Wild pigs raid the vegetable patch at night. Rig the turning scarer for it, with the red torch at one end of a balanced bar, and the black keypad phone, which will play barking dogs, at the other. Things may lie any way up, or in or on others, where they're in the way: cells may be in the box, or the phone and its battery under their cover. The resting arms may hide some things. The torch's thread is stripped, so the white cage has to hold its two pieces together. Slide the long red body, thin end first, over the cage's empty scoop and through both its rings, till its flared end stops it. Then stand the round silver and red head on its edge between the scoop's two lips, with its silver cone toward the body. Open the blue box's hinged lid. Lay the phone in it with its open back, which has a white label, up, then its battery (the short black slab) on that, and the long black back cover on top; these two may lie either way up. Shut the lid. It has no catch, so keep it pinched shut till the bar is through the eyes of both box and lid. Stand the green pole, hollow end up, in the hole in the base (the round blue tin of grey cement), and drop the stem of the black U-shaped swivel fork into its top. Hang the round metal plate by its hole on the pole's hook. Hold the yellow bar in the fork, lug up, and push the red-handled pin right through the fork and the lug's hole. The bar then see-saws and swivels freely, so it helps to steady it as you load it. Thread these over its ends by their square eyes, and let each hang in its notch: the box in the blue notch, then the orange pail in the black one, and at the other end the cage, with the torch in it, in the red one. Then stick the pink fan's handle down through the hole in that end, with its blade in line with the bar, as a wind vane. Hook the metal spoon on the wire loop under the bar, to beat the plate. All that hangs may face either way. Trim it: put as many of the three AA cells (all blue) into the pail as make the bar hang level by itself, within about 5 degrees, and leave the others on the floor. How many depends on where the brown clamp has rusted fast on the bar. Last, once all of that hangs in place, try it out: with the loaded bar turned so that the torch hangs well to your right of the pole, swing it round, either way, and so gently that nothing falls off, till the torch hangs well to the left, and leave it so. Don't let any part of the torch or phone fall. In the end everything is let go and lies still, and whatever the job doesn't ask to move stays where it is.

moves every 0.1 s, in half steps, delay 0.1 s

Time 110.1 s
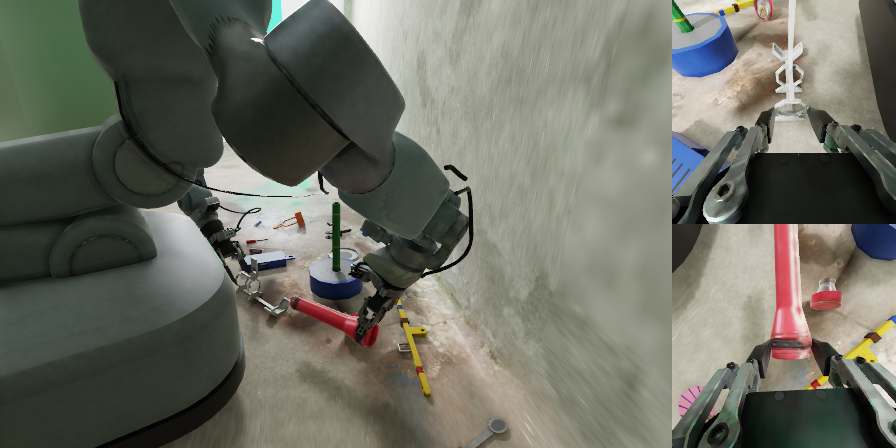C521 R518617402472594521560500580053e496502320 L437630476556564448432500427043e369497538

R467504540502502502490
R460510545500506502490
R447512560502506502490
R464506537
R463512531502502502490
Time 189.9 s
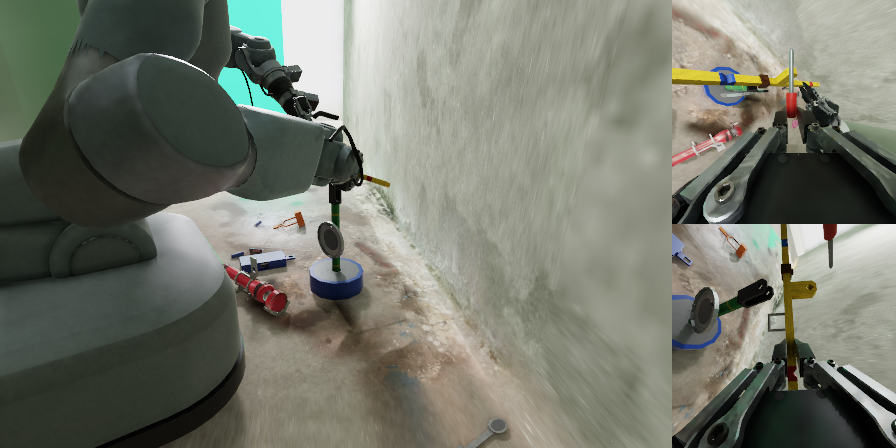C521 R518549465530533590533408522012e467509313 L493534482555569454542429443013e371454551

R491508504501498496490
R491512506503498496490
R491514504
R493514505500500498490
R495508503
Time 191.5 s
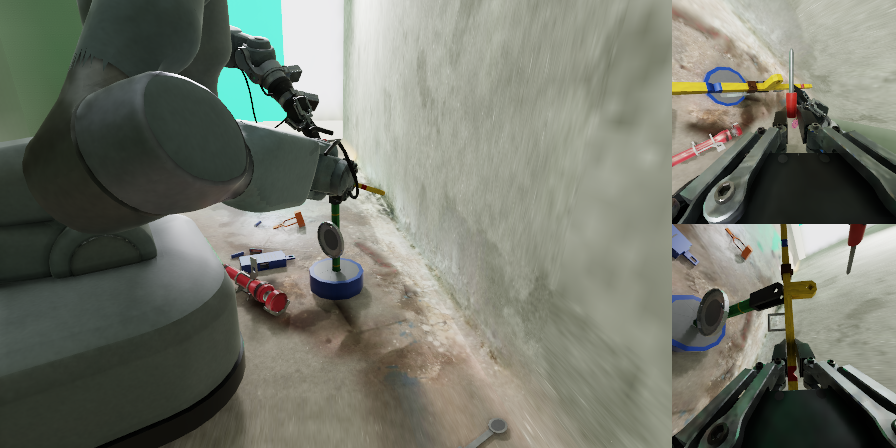C521 R516555466528532590530408523012e466511315 L493534482555569454542429443014e371454551

R504500503
R507500506
R509500508
R507500508
R503500505
hold
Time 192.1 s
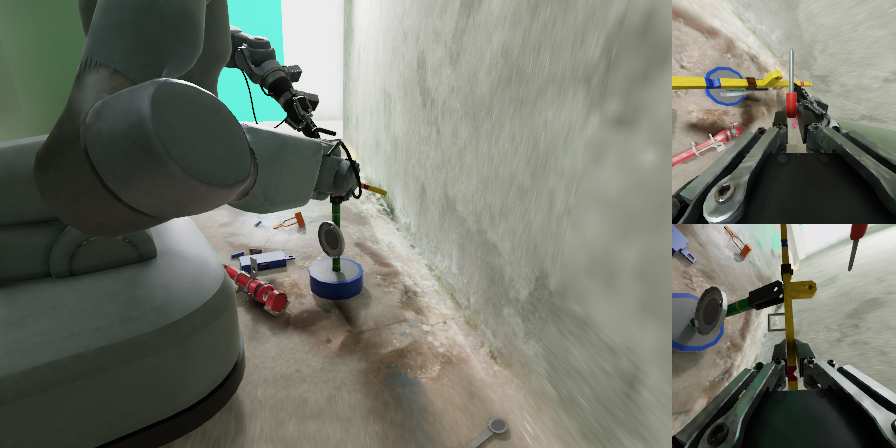C521 R517555467529532590530407523012e466512316 L493534482555569454542429443014e371454551

R500500502505500495490
R498502502508500491490
R496510497506500491490
R496510497506500491490
R496508497508500491490
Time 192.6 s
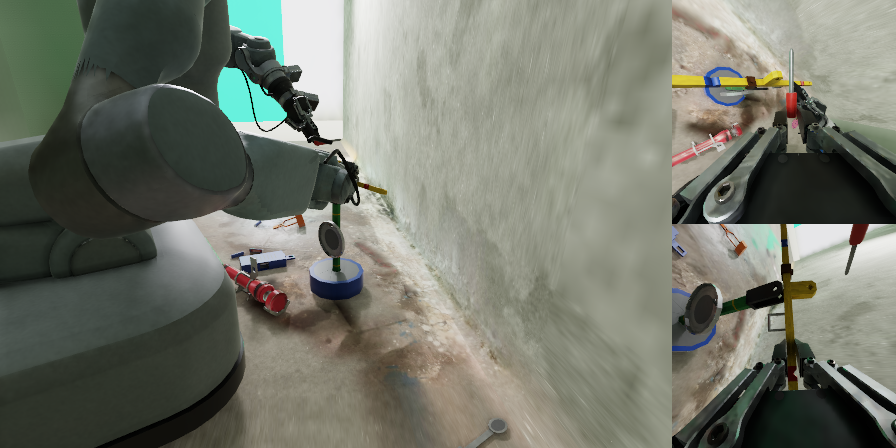C521 R517554468530526592525405519012e465513316 L493534482555569454542429443014e371454551

R496508497508500491490
R496508497506500491490
R498508498506500489490
R496506499506500489490
R496510497506500491490
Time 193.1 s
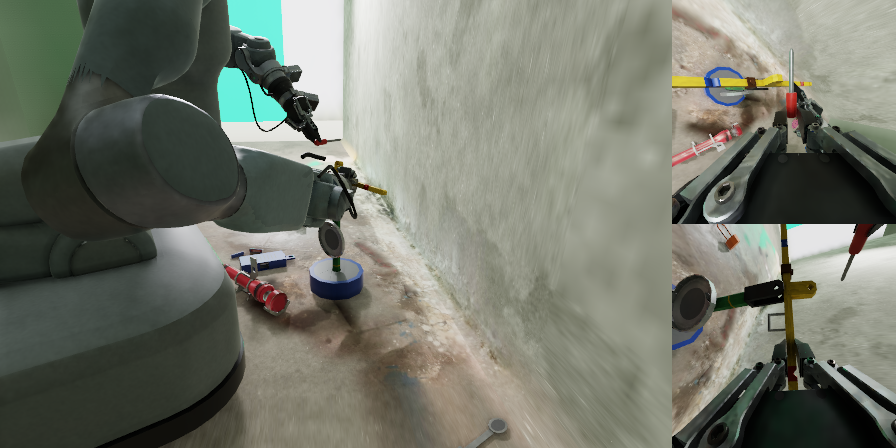C521 R517555468532515593514402511012e463514317 L493534482555569454542429443014e371454551

R498508498508500491490
R498510498508500491490
R498508500506500491490
R500506500506500489490
R502508500508500489490
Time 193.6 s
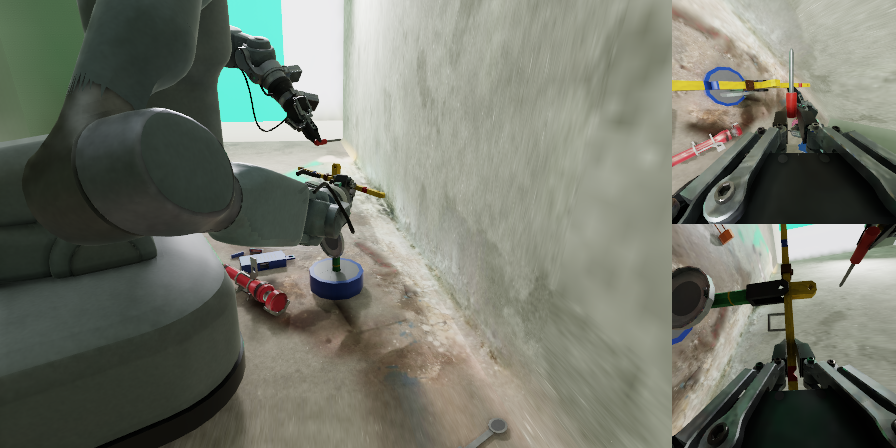C521 R516556467533507594507400505012e462516318 L493534482555569454542429443014e371454551

R504514499508500491490
R502516498503500495490
R502518500
R500512500
R502512500
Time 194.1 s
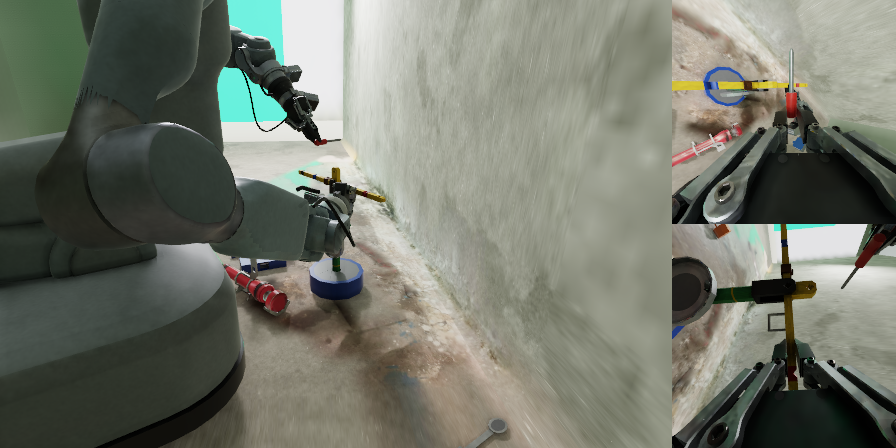C521 R516559467533500594500400500012e461518321 L493534482555569454542429443014e371454551

R500514500
R500512502
R500512502
R500512502
R500512500
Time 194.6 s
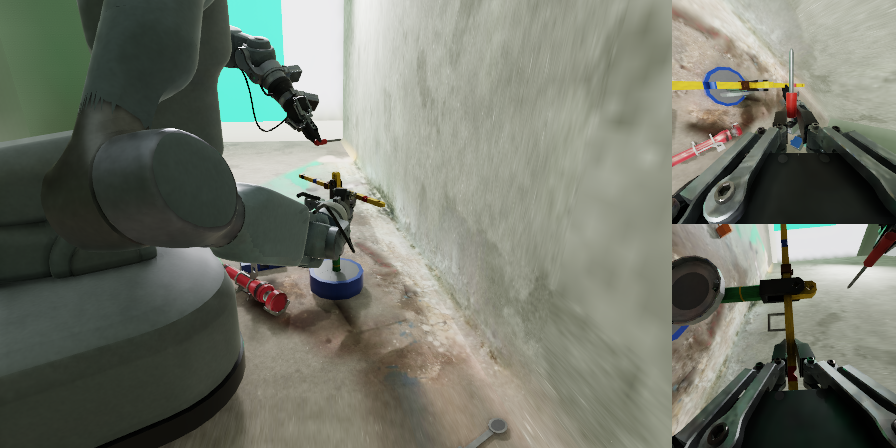C521 R516562467533500594500400500012e461520322 L493534482555569454542429443014e371454551

R500514500
R500514500
R500512502
R500512502
R502512502
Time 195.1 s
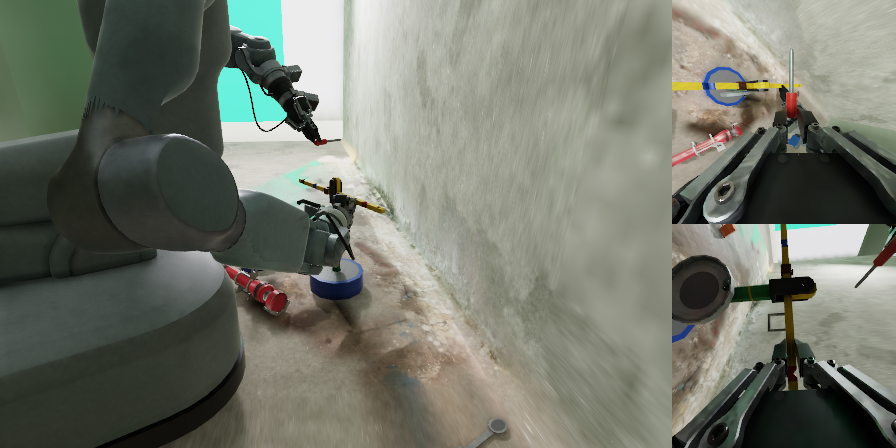C521 R516565467533500594500400500012e461521324 L493534482555569454542429443014e371454551

R500512500
R500506500
hold
hold
hold
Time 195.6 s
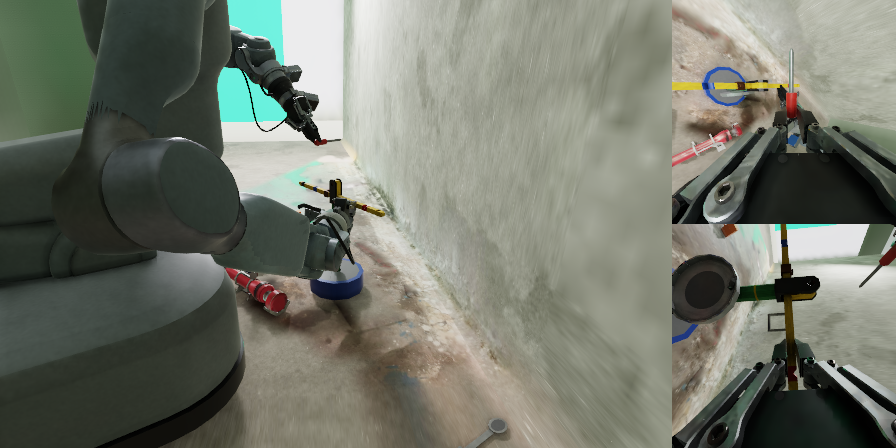C521 R516567467533500594500400500012e461521324 L493534482555569454542429443014e371454551

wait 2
L485504476
L467508450
R500500502 L455514431500500502500
L463536443
L471556455
L473568462
